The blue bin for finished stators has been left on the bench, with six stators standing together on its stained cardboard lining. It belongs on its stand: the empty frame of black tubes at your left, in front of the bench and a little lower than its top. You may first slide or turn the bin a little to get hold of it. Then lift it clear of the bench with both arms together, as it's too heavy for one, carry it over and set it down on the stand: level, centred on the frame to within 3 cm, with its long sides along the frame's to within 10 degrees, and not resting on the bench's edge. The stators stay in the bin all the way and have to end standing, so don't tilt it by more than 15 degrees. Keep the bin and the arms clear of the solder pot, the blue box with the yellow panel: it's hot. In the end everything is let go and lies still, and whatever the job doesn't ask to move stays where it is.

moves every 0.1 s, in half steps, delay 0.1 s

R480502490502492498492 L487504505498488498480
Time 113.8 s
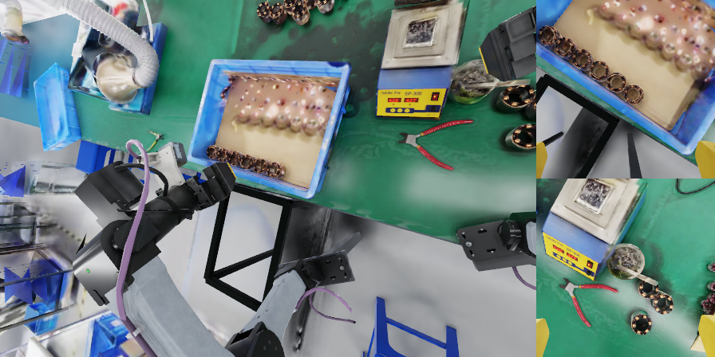C561 R541601306485590542594500533093 L411598264486587547595499531094

R460506477507482495492 L474510509497476497480
R438508464507478495495 L456514515495468495489
R430502454511478494500 L445514519497466497500
R430494454515484495500 L439510520500468500500
R460492469513496497500 L448494514503474505500
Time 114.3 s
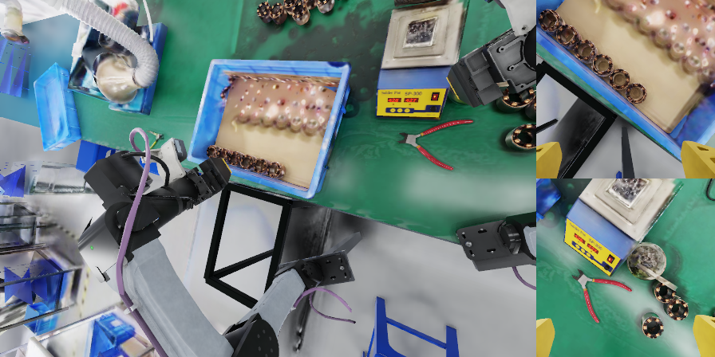C561 R527605300480589540587498550086 L406604266485590540590496543074

R463496474513500499500 L448490514505474505500
R457500472511498498500 L446492515503474505500
R438504462513492497500 L435498519503470503500
R457496472511498498500 L446496513503476505500
R462496478513500499500 L446496513503476505500
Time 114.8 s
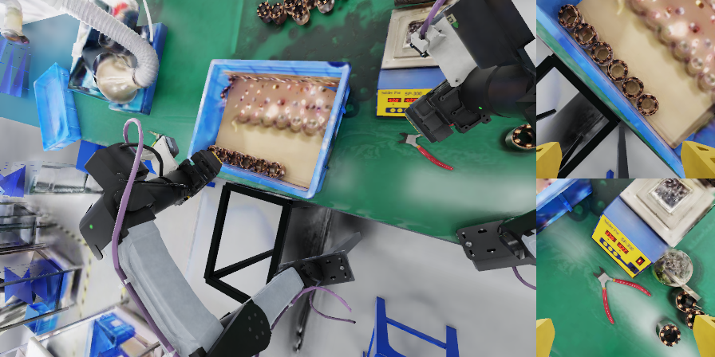C561 R514607292477589540580494560086 L397607269481591536583496555074

R458496477515500499500 L446494515503474505500
R442502467515494497500 L435498519501470504500
R460498477512498501500 L446498513501474504500
R461498482512502501500 L447500511501474504500
R453504480511500498500 L445498511501472504500
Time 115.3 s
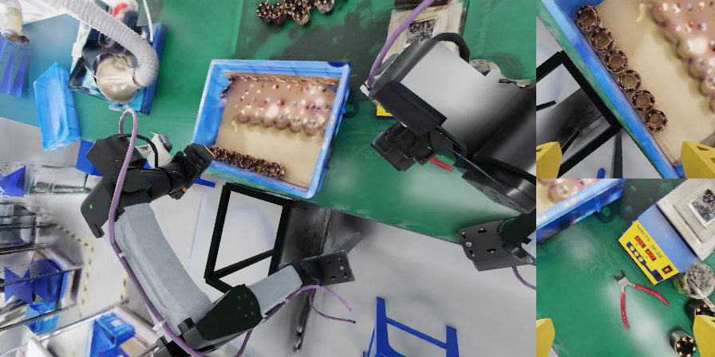C561 R504607286475587542576490565086 L390610272478592531576496565074

R435510470511494496500 L435500515501470504500
R452510484509498496500 L447500511501476504500
R453512488509500496500 L447504509499474504500
R450510485511500498500 L445502509501472504500
R434512474513494497500 L436506513499468504500
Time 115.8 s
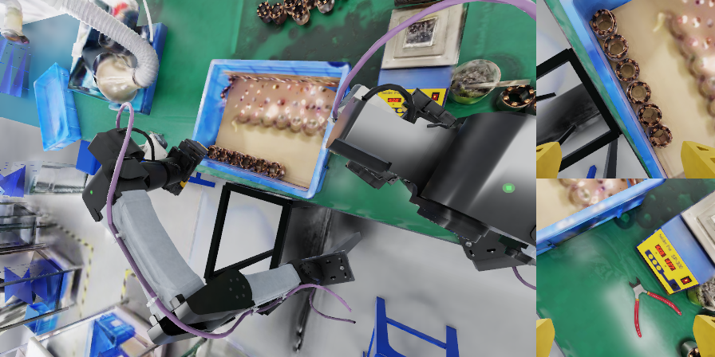C561 R492610279473586543569486571086 L382613275474593527566497575074

R448510483511498498500 L447506507499474504500
R450508487511498498500 L447508507499474504500
R444506486512496501500 L447508507499474504500
R427506476513492499500 L436510511499470504500
R442500484512494502500 L448508505497476503500
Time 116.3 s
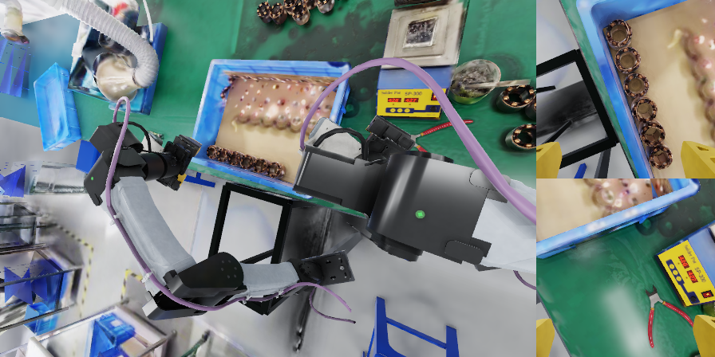C561 R480615272472586542561482577086 L374617278472594522556497583074

R441496488512496502500 L450512504498474502500
R437494487513496505500 L451514502498472502500
R421500477514490503500 L444518504496468501500
R440500485512494502500 L456516497494474501500
R441502488512494502500 L458522495494474501500
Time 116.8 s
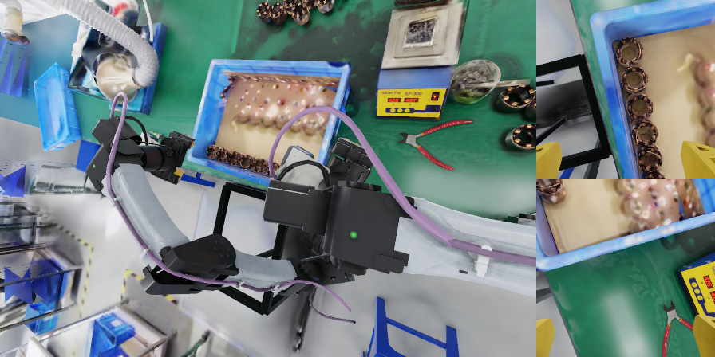C561 R467620265471586542553478582086 L365622282470594517543497590074

R435500486513492505500 L461524492492472498500
R419504477513488505500 L452528494492468498500
R438504485512492502500 L461524490492474498500
R437508487514490503500 L466532485490482498500
R435510488514488501500 L466532487492488500500
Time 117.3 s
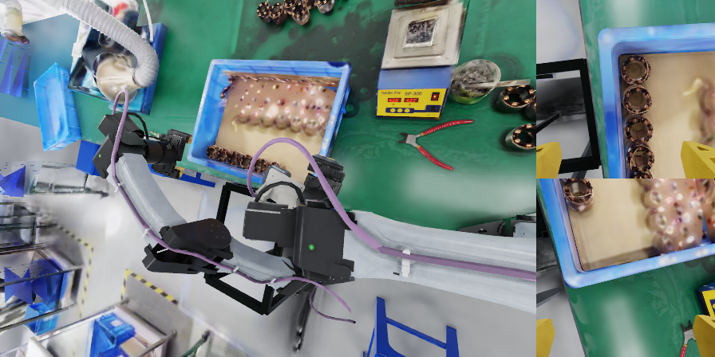C561 R457624261468585542547476585086 L360628284470595512533498595074

R420516483516484501500 L459538491494492501500
R437510489514488501500 L462530494495494503500
R442520492514488501500 L462534496495494503500
R446520497514488501500 L465534499497496503500
R442524496514486501500 L465542499495496503500
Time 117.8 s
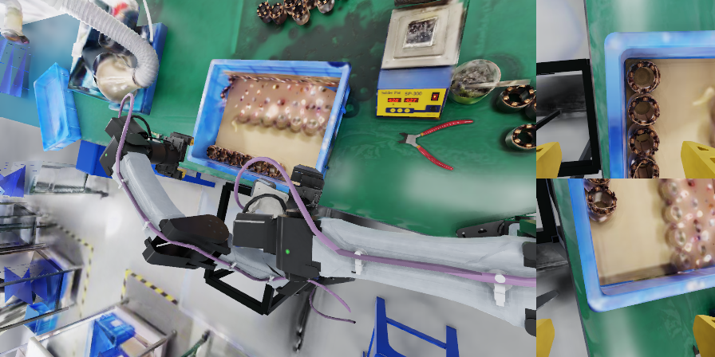C561 R445631257465584542539472588086 L355633285470595511530498595074

R444526494512486501500 L468546495495496503500
R455514499512490502500 L473540494494498501500
R465506503512490502500 L477536493494498501500
R471506504512490502500 L477530493
R474510505512488501500 L481528492
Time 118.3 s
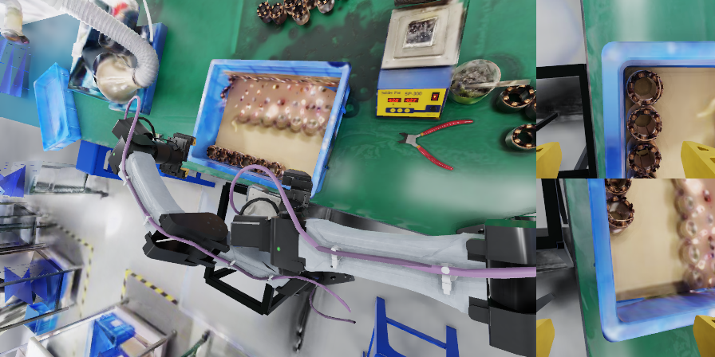C561 R440635256463583542534470589086 L353638286470595511529498596074

R478516506511490498500 L484528490494500501500
R485524505509490496500 L484530488494500501500
R491530506509492494500 L484528488494500501500
R492534507509492494500 L484528488494500501500
R492530507508494493500 L484524488494500501500
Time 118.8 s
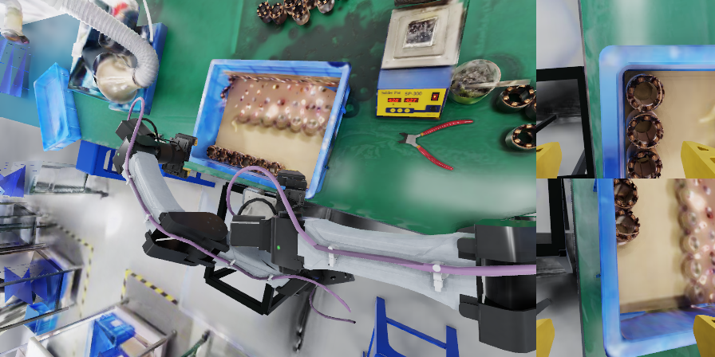C561 R437637256459581542529468590086 L352640286469595511529498596074

R494524507507496495500 L486522489494500501500
R494518507507498495500 L488520487494500501500
R499514506505498495500 L488518487492500500500
R499514506505498495500 L488516487492500500500
R501514506505500495500 L488514487494500501500
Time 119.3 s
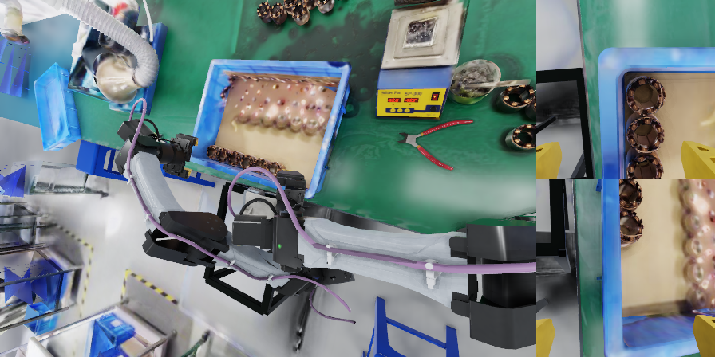C561 R436638256459581542527467590086 L352641286469594511529498596074

R501514506505500495500 L488514487494500501500
R501514506505500495500 L488514487494498501500
R501514506505500495500 L491514486494498501500
R501514506505500495500 L491514486492498498500
R501514506505500495500 L491514486492498498500
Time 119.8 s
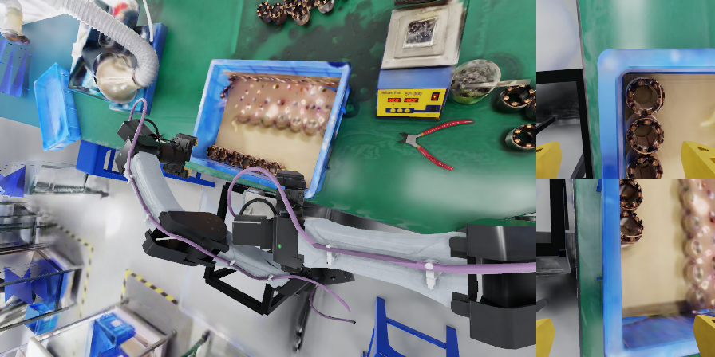C561 R436638256459581542527467590086 L352642286469594512529498596074

R501514506505500495500 L491512486492498500500
R501512506505500495500 L491510486494498501500
R503508507 L491508486494498501500
R503502505 L491508486494498501500
R503500505 L491508486494498501500
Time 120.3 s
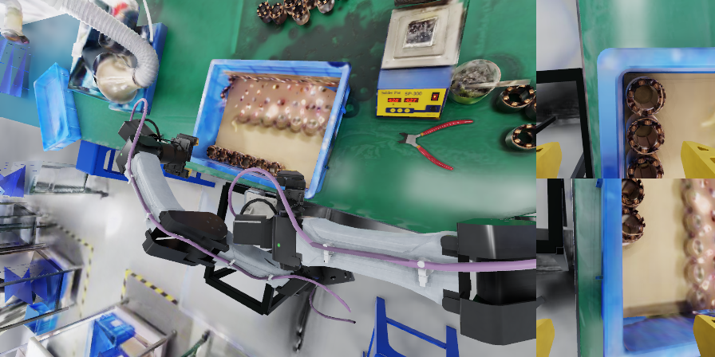C561 R436640257460581543526465590086 L352642286469594511529498596074

R503500505 L491508486494498501500
R503500505 L491508486494498501500
L491508486494500501500
L494508489
L497508493
L501508496
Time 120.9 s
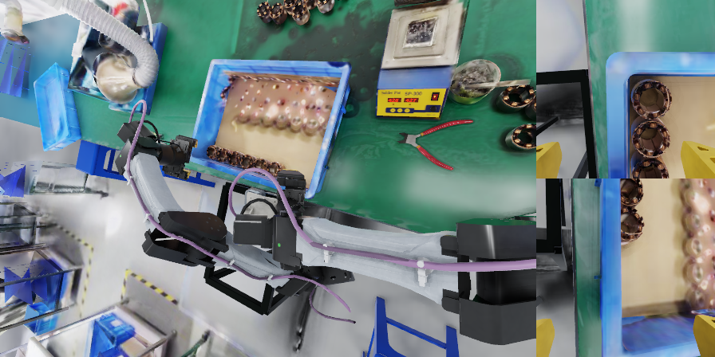C561 R436640257460581543526464590086 L350642285468594510529499596074

L500508498
L500508498
L500508498
L500508498
L500506498
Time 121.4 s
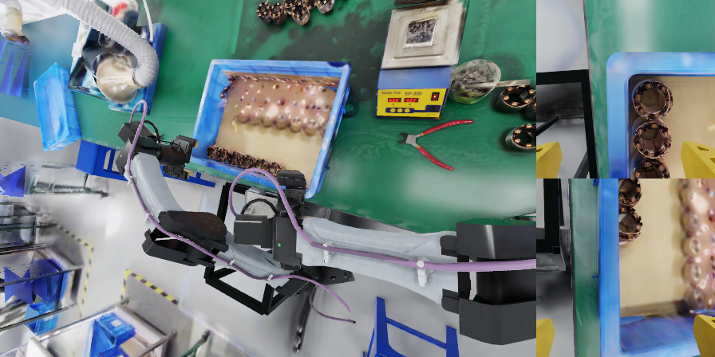C561 R436640257461581544526464590086 L350643285468594510529500596074

L500504498
hold
hold
R494528501 L497528493
R489554502 L494550491
R489560502 L494556489
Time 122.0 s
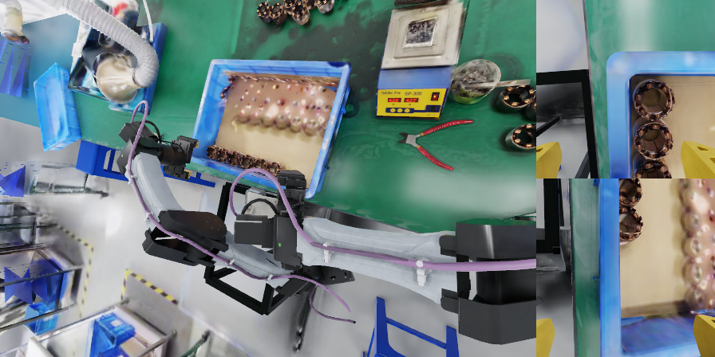C561 R436643257460581544526464590086 L351647284470595508529501596074

R483562505 L486544497
R480552508 L480528508507498506500
R478542510 L481526512507500506500
R481534510 L485526511505500505500
R483530511497500503495 L488530508502500502494
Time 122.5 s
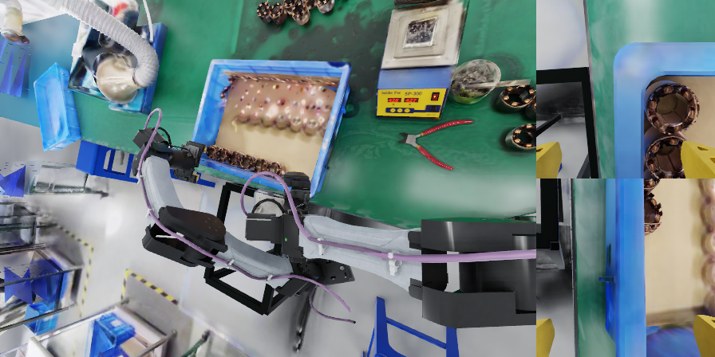C561 R435653257461581544525463590086 L349654283469595508528501596074

R487526512497500503495 L491528506502500500494
R490526510 L492526507
R491528506 L493522503
R491528504 L493522503
R491528504496500499487 L495522503502500500488
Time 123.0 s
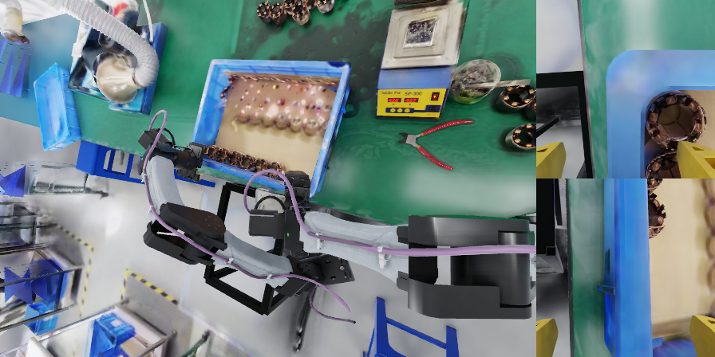C561 R433656259460580544526463589081 L348658283469595508528501596069

R493526505496500499487 L495522503502500500488
R493520505496500499479 L498518502500500500479
R495514503496500499486 L497512503500500500485
R496512501496498499492 L498508502500500500492
R498512502 L498506502
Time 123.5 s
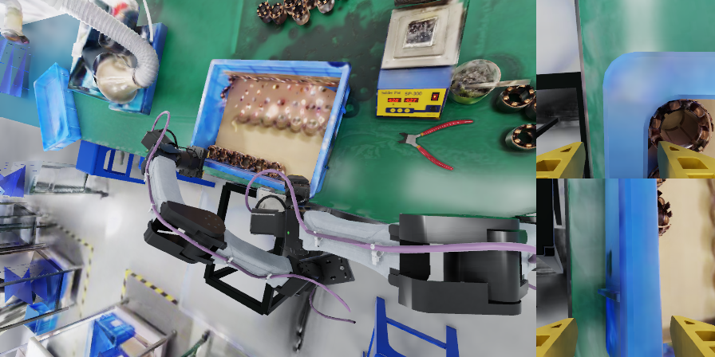C561 R433658259460580545526463589055 L348660283469595508528501596043

R498510502 L498504502
R498512502 L498502502
R498512502496500499460 L498502502502500500460
R498512500496500499460 L498502502502500500460
R498512500496500499465 L498502502502500500480
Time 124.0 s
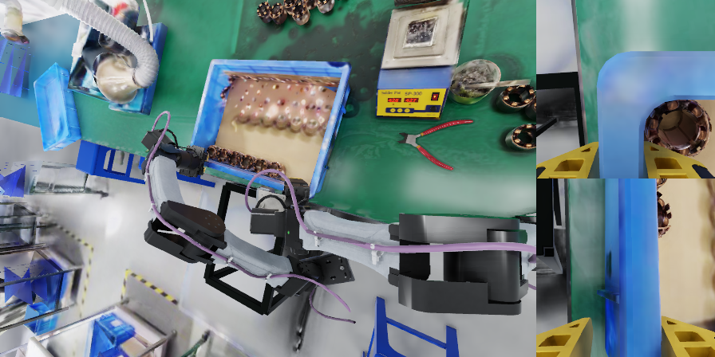C561 R433658260460580544527464589028 L348660284470595509529500596016

R498512500498498498473 L495502495498500502486
R498512500498498498473 L495504495498500502485
R498512498498496498473 L495502495498500502485
R498512498 L495502495
R498512498 L495504495
R498512498 L495504495
R498512498 L495502495
R498512498 L495502495
R498512500 L495504495
R498512498 L495504495
R498512498 L495502495
R498512498 L495502493
R498512498 L495502495
R498512498 L495502495
R498512500 L495504493
R498512498 L495504495
R498512498 L495502495
R498512498 L495502495
R498512498 L495502495
R498512500 L495502493
R498512498 L495504495
R498512498 L495502495
R498512498 L495504495
R490484508505500505490 L488476510507500508490
R484456517512502513490 L480448524517500514490
R481438523517504516490 L473426533523500519490
R475420530522506521490 L467404542530500525490
R475420530520506521490 L467406542530500523490
R475422530520506521490 L467406542530500523490
R475420530520506521490 L467406542530500523490
R475420530520506521490 L467406542530500523490
R475420530520506521490 L467406542530500523490
R475420530520506521490 L467408540530500523490
R475422530520506521490 L467408540528500522490
R475422530520506521490 L467410540528500524490
R476424528520506521490 L467410538528498524490
R476424528520506521490 L467410538528500524490
R476424528520506521490 L467410540528500522490
R476424528520506521490 L467410540528500522490
R476424528520506521490 L467410538528500522490
R476424528520506521490 L467410538528500524490
R478426528520506521490 L467410538528500524490
R478426528521506519490 L467410538528500524490
R478428528521506519490 L467410538528500524490
R478426528519506518490 L467410540528500524490
R478428528519506518490 L467410538528500524490
R478428528519506518490 L467412538526500524490
R478428526519506518490 L467412538526500524490
R478428528519506518490 L467412538526500524490
R478428528519506518490 L467412538526500524490
R478428526519506518490 L467412538526500524490
R478428526519506518490 L468414536526500522490
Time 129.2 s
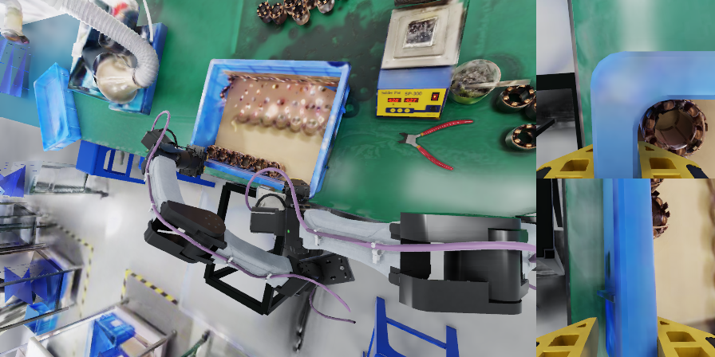C561 R432658260459580545528464589028 L347659285469595510529499596016

R480430524517504518490 L470424535524500521490
R485436521515504515490 L475444530521500517490
R490442516512502511490 L480466528516500514490
R493448515510502508490 L482480527514500511490
R493450513510502508490 L484484529512500509490
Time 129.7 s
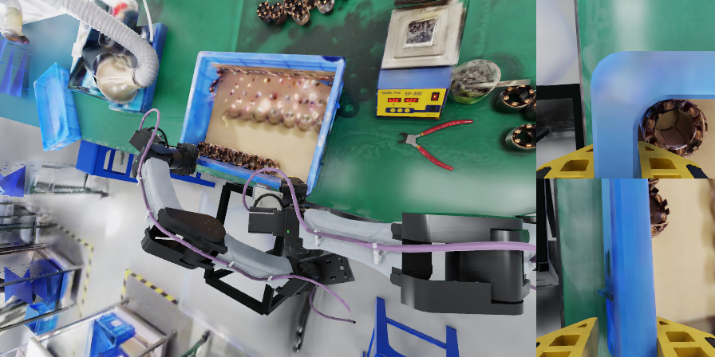C561 R430655262457576548530462587027 L346651286464592515528496596016

R493450513510502508490 L484484527512500509490
R493448513510500508490 L483484523510500508490
R493444513509500506490 L484484517509498506490
R493438515507496504490 L484484501504494501490
R491432512506494501490 L484488486498492498490
R489428512502488500490 L486498462491486492490
R492430510498484498490 L490514441485480485490
R488432510496478499490 L492530421480476479490
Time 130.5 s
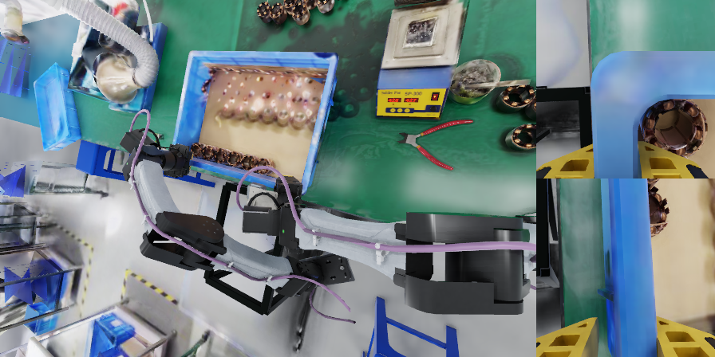C561 R428650262455576546527462588027 L342646282463592514524495597016

R484434507496474501490 L498544405476474477490
R486446507498478502490 L507554420478478477490
R483448505499478506490 L510560414478478477490
R475446503500476510490 L510560406478476477490
R472444504503476513490 L512560406480476477490
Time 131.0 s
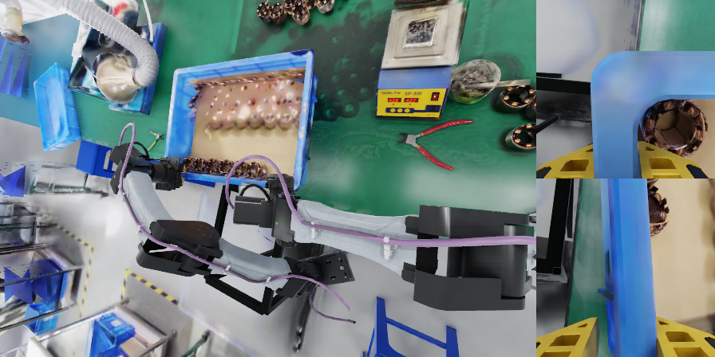C561 R426646262451579537514465593027 L338644270465593505510499599016

R465442501503472515490 L510560394482472480490
R458442497505470517490 L507554381483470482490
R452438496506470522490 L505544380486468487490
R444436496505468524490 L503536378488468491490
R439438497507468526490 L503534380487468493490
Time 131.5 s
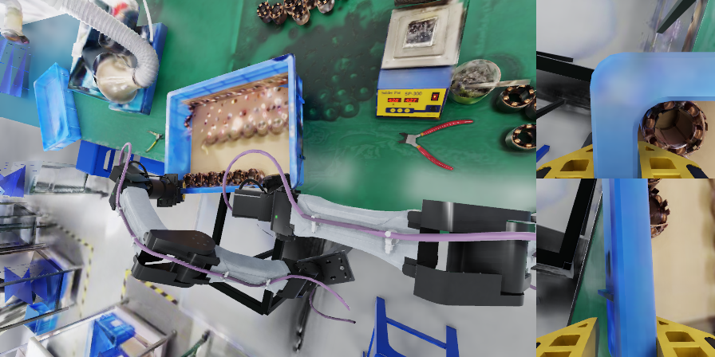C561 R424646260448581526497467594027 L336647254469595498494501600016

R437440499506468528490 L505534389487468493490
R433446500504468529490 L509536391487468495490
R429452497504466529490 L511540388487468493490
R427456495504464529490 L514544386485468493490
R422460492502464529490 L514542384485468493490
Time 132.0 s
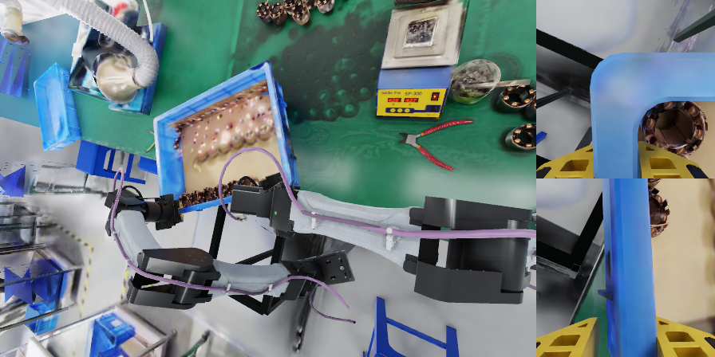C561 R422645258444581517480467592027 L336646237470595493477500597016

R419466489500462529490 L519542381485466493490
R419472489500462529490 L523544384485466493490
R423472486498462530490 L528542385483466492490
R426472484496462530490 L536540387483468492490
R428472485498462530490 L539538394486468491490
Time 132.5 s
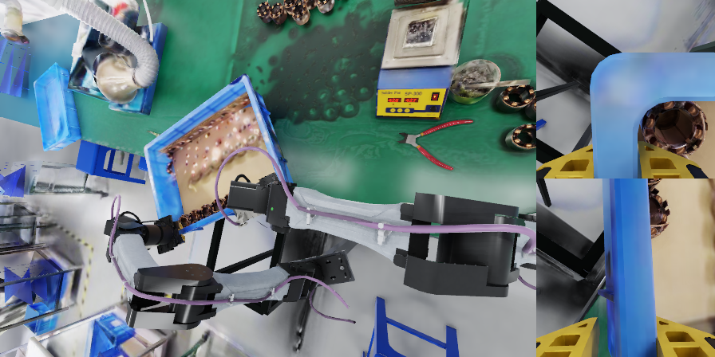C561 R418646255441581506464467588027 L338647219472595487460501592016

R426468482498460528490 L543538393486468491490
R429468477496460528490 L548536392486468489490
R434468476494460527490 L553538397486468487490
R439466471492458527490 L558540398486470487490
R441466469492458527490 L564542401487468485490
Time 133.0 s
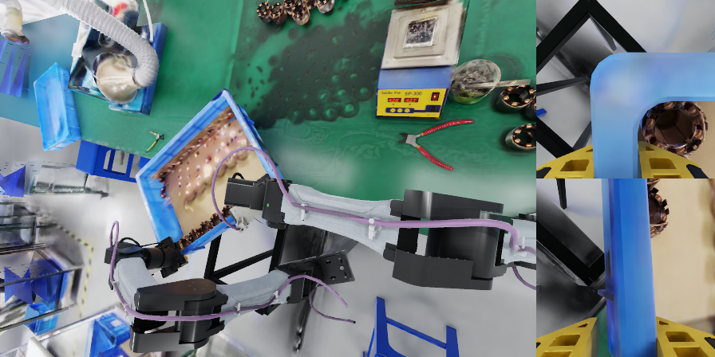C561 R415646252440580496450466580027 L343646202473595482444500583016

R443466470490458527490 L565544405487470483490
R442466465488456528490 L567544406487470483490
R441464461488454528490 L571544407487468483490
R443464461487454530490 L572546409489470483490
R444464455486454530490 L578548412490470481490
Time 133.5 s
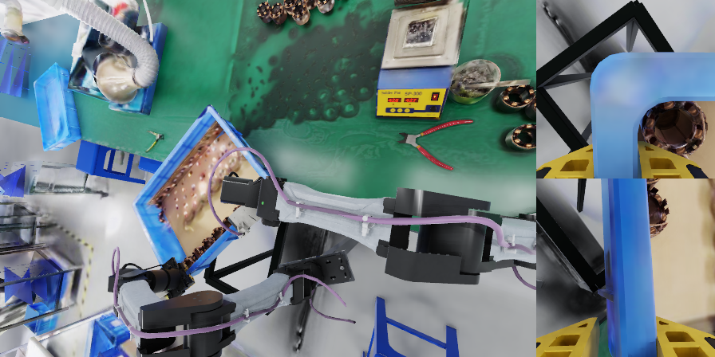C561 R414646248442580486437467570027 L351646187477595478431500572016

R445464452485454532490 L580548413490470481490
R445462452483454531490 L579550419490472479490
R446464448483454531490 L583552419492472480490
R447464442481452531490 L586556420492470478490
R449466440481452531490 L586558424494472478490
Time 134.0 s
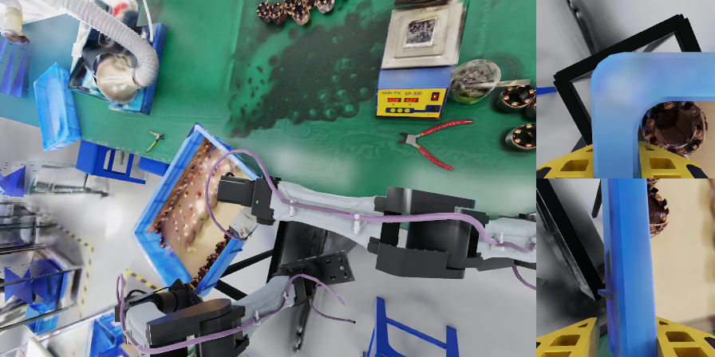C561 R412647244445580476426467559027 L361647173481595474419500559016

R450464436479452530490 L589558427494472478490
R453466433477450532490 L593560430497472477490
R453464433477452532490 L589560437497474477490
R454464427475450531490 L592558440499476477490
R457462423475448531490 L596560441501474478490
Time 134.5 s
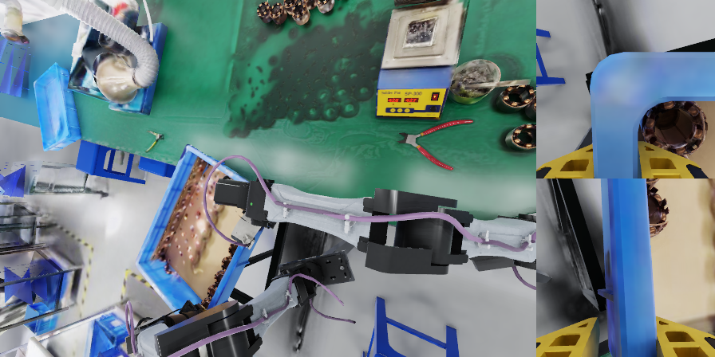C561 R411649239450580467417467546027 L373648160486595471411501545016

R458460428473452533490 L585558455501480478490
R461460422471454531490 L584556459503480478490
R462458420469452532490 L586558463505482478490
R462456420469452532490 L585558467507482479490
R464456417467452530490 L582556470507482479490
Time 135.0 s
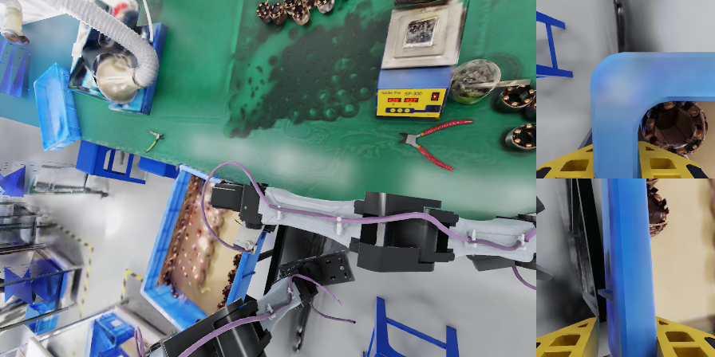C561 R411650233455580460412467533027 L385650149490595469405500531016

R468456422465458529490 L569554482507488477490
R467456425465462529490 L557554492508492479490
R468464430463466529490 L547564502509496477490
R467474434465466529490 L541574509511496478490
R464492437463468531490 L538594514511498476490
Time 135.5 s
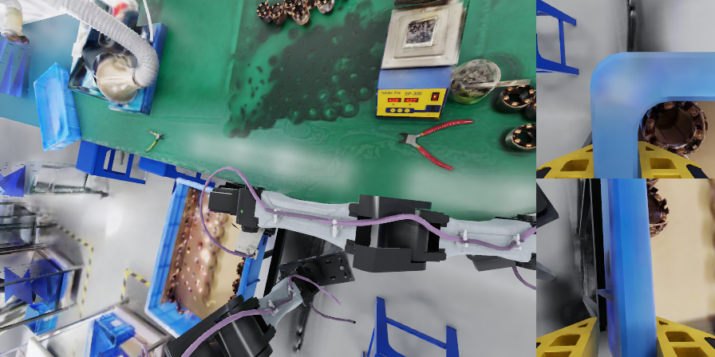C561 R411650231458580457409467526027 L391650145493595469403501524016

R464508439463470531490 L537612516514500474490
R461526443463472531490 L534634522514500472490
R459536444463472531490 L533650525515500468490
R459522444463474531490 L531636525515500468490
R455526450462474533490 L531638529515500468490
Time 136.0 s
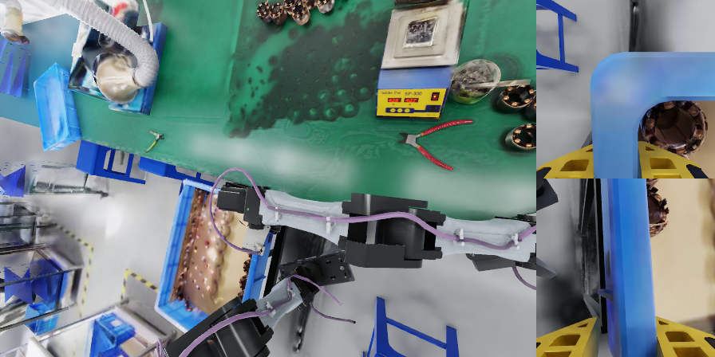C561 R411660231460581458409468525027 L392661145494595470403501523016

R451528453462474535490 L533638538513500470490
R448534458462474535490 L532644544513498470490
R447540462462474535490 L535648546511498470490
R453534461462474535490 L542640544509496469490
R457528460462474535490 L551632541509496469490
